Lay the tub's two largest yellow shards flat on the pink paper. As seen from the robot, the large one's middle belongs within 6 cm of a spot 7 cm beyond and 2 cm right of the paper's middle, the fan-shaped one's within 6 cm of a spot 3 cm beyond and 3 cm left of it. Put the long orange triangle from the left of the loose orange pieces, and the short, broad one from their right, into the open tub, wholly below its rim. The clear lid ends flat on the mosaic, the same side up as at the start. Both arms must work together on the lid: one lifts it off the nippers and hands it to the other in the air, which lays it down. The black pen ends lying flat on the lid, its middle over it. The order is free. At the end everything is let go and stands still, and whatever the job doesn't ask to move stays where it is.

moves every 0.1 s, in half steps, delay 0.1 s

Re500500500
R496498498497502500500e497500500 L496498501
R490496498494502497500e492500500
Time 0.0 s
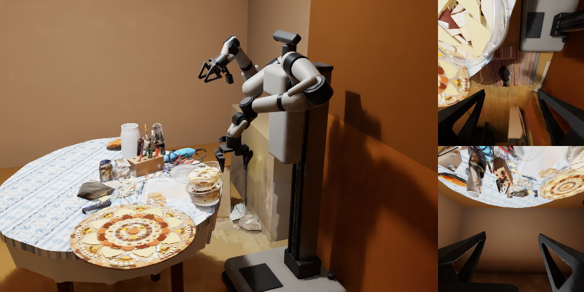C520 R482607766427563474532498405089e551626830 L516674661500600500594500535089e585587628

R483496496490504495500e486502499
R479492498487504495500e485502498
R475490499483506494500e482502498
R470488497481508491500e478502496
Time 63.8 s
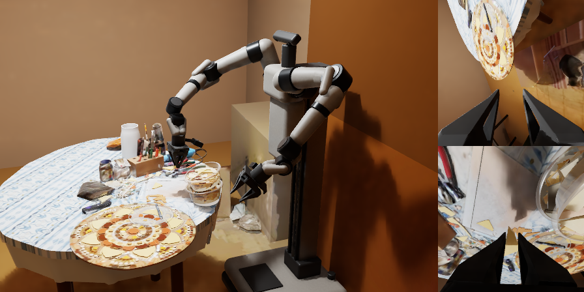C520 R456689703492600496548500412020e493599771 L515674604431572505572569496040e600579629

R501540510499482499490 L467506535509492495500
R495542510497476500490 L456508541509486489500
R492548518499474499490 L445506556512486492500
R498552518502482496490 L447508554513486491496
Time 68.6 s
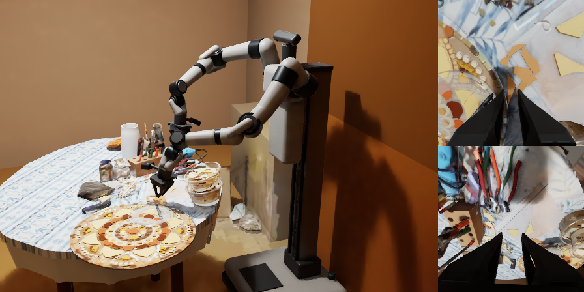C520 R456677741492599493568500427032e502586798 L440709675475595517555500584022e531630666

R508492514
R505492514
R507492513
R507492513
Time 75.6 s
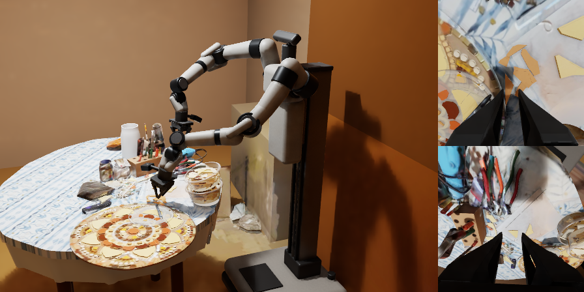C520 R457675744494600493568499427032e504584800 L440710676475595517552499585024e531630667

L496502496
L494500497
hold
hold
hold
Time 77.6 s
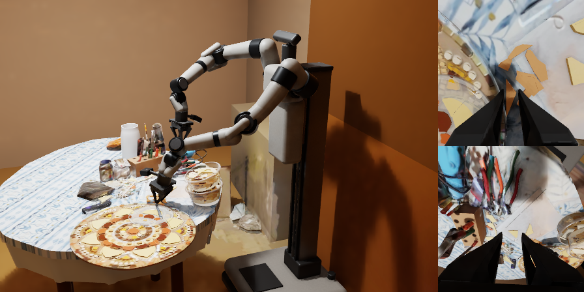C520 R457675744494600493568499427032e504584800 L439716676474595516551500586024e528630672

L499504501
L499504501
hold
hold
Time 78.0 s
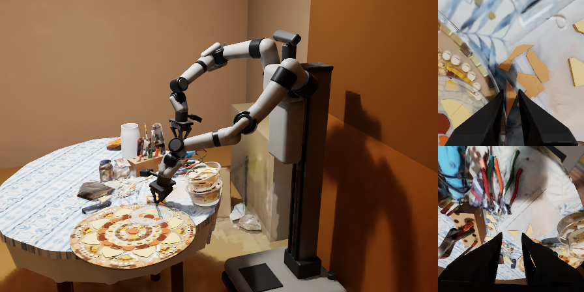C520 R457675744494600493568499427032e504584800 L439716676474595516551500586025e527629673

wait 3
L500502503
L501504504
L500504503
L500504503
L501504504500502500488
L501504504500502500488
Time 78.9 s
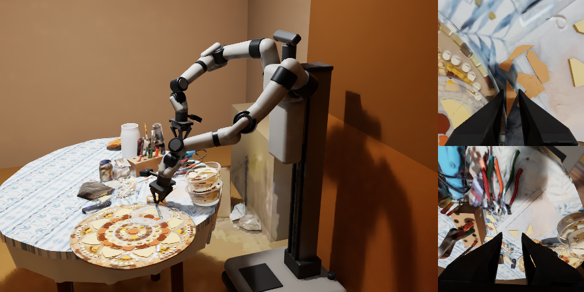C520 R457675744494600493568499427032e504584800 L438716676474595516551499586022e527629673

L506500503500502500493
L506498503
L506500500e500500503
L506502492e495496507
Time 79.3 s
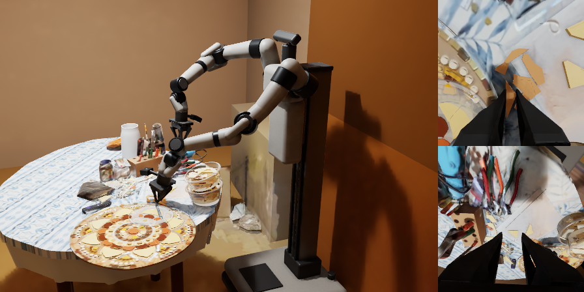C520 R457675744494600493568499427032e504584800 L438716678473595518552499585016e528630673

L505500493499500499506e503502497
L503498492e504506496
L503494492
L506496500
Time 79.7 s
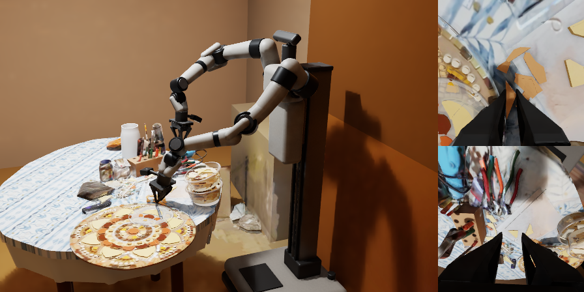C520 R457675744494600493568499427032e504584800 L438715677473595516552500585016e528630672

L504486499
L504478502
L503454500
L504438499
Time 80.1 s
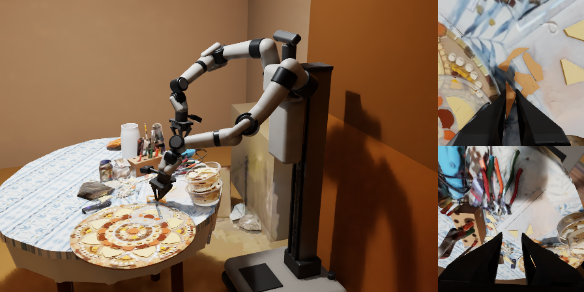C520 R457675744494600493568499427032e504584800 L439712677474595517551499586016e529630670

L499438496
L499450496
L504478499
L506494500
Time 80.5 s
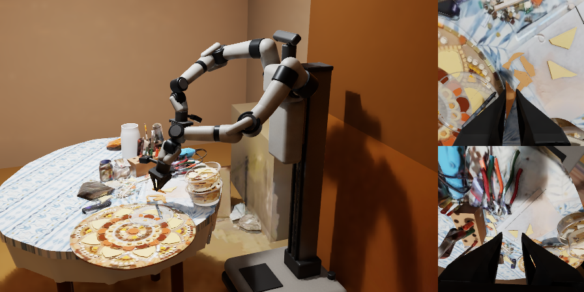C520 R457675744494600493568499427032e504584800 L438702677473595516551500586016e531629665

L506502500
L507502502
L506500503
L506500503
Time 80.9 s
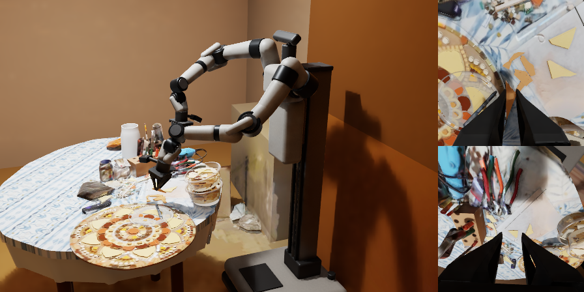C520 R457675744494600493568499427032e504584800 L439701676473595516551500586016e531628665

hold
hold
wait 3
L508492500500506500500
L517486501499512499500
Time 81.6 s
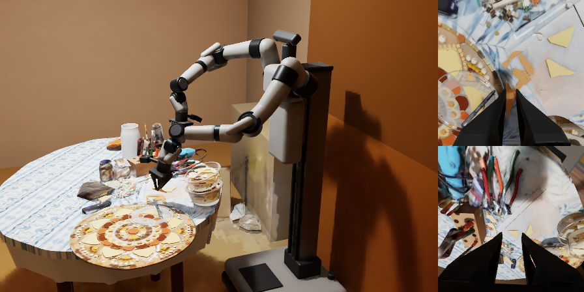C520 R457675744494600493568499427032e504584800 L440701677474595517552499585016e532628664

L528472496499522499500
L537458490499530499500
L543450488500534500500
L543448485500534500500
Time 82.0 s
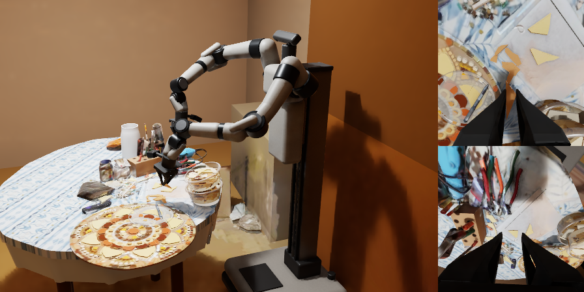C520 R457675744494600493568499427032e504584800 L447696679480595522567497575016e536625656

L546448488499536499500
L546448491499536499500
L547450492500538500500
L549454491500538500500
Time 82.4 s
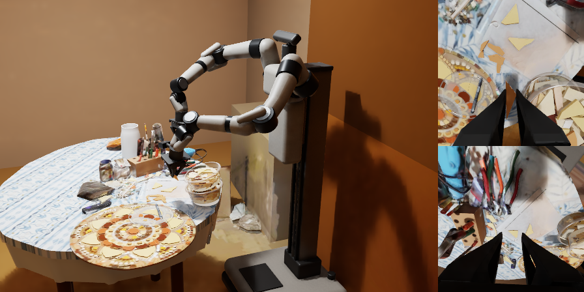C520 R457675744494600493568499427032e504584800 L457686678488595527584495555016e543616645

L554460491500536500500
L556462492501536499500
L558464492500536497500
L558468492499536499500
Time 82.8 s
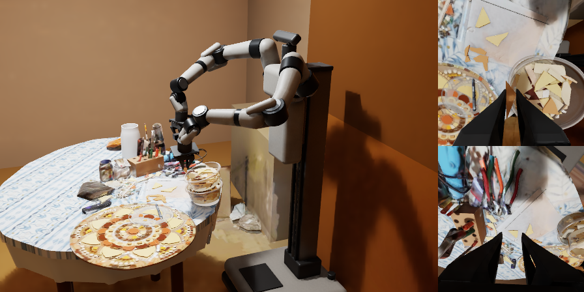C520 R457675744494600493568499427032e504584800 L469679678497595530595493530016e551608637

L560470494500538500500
L561474495501538499500
L550496492500528500500
L539514492499520501500
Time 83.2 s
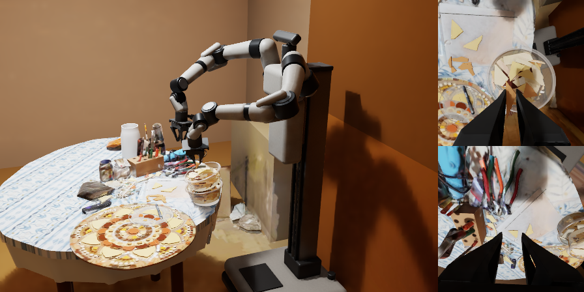C520 R457675744494600493568499427032e504584800 L481674678507595531599491505016e559601633

L524538497500510500500
L513554499
L506548503
L501532501
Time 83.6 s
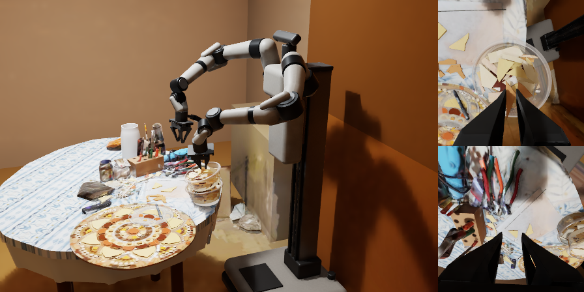C520 R457675744494600493568499427032e504584800 L486679677509595530600491499016e562601632

L494518505
L493516501
L494510503498502504514
L497508503500502503509
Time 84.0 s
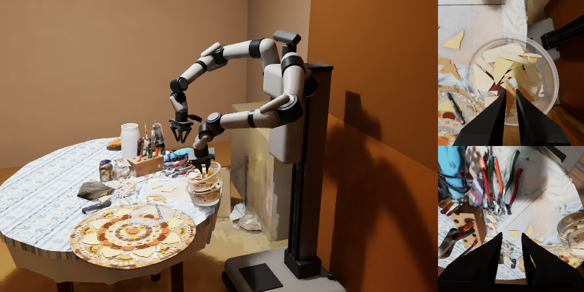C520 R457675744494600493568499427032e504584800 L487684677510595530600490499018e562604632

L493502504500502503505
L491500502
L491500502
L493500501
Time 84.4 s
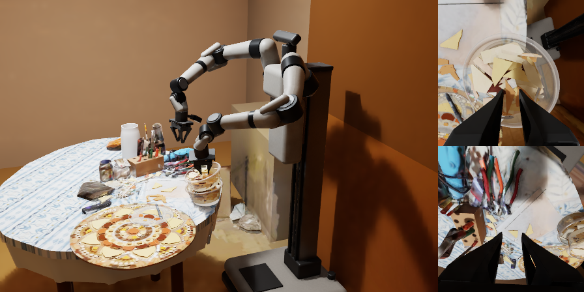C520 R457675744494600493568499427032e504584800 L488685677510595530599490499026e562604632

L490486501
L490470501
L492452500
L492436497
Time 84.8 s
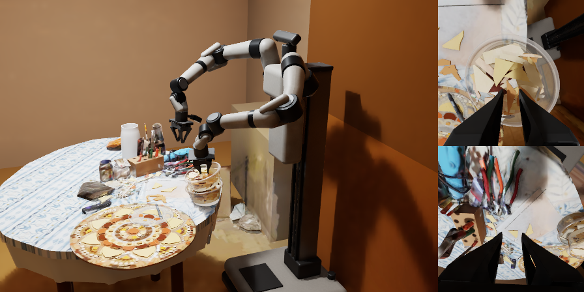C520 R457675744494600493568499427032e504584800 L487683678510595530600491498026e562603632

L493424487
L501422480
L510420475
L514420474
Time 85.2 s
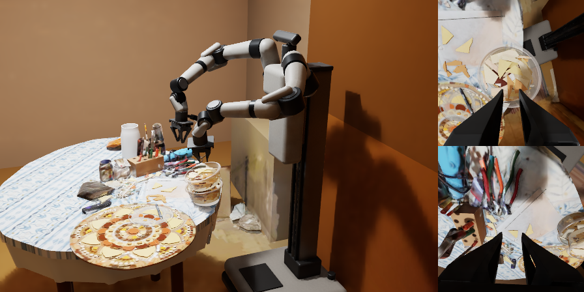C520 R457675744494600493568499427032e504584800 L487669677510595531600491497026e564596631

L511438476
L508454482
L505476493
L503488497
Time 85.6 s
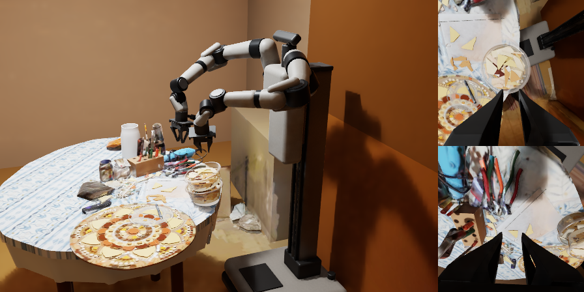C520 R457675744494600493568499427032e504584800 L488659673509595530600491498026e568590630

L501492499
L501492499
L501492499
L500494500
hold
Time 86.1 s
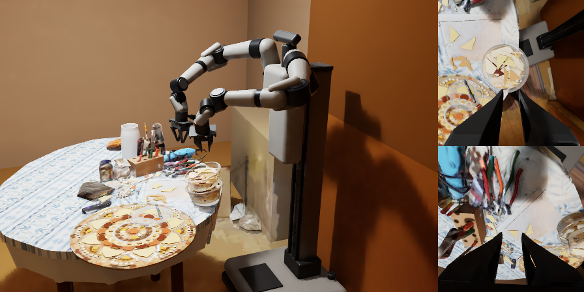C520 R457675744494600493568499427032e504584800 L489658673509595530600491498026e568589630

hold
hold
hold
hold
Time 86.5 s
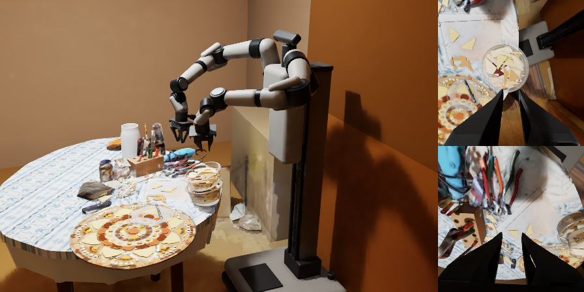C520 R457675744494600493568499427032e504584800 L489658673509595530600491498026e568589630

hold
hold
hold
hold
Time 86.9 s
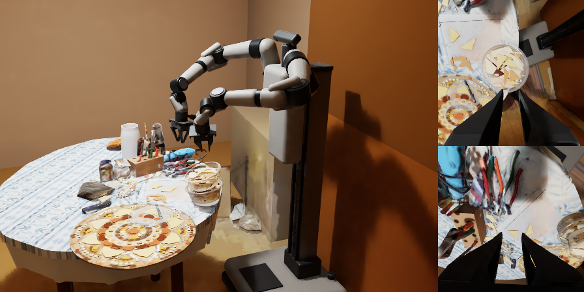C520 R457675744494600493568499427032e504584800 L489658673509595530600491498026e568589630

hold
hold
hold
hold
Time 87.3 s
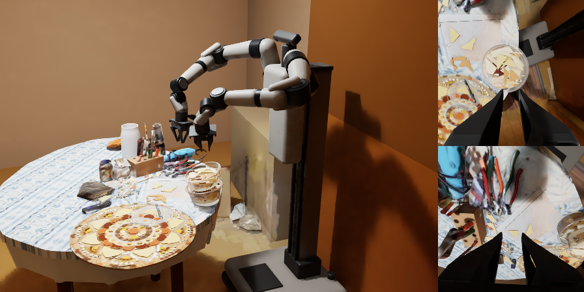C520 R457675744494600493568499427032e504584800 L489658673509595530600491498026e568589630

done
